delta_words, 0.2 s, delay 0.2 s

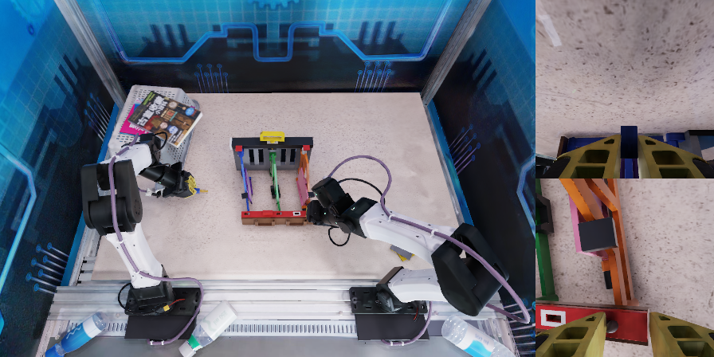R 138 901 391, -23 87 44, 97 26 0, 26. L -246 920 480, 55 83 3, -4 -1 100, 9. Camera 970, -1 87 49, 100 1 0

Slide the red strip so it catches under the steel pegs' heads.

R close 3 L up 21 near 2 tipnear 1 close 9
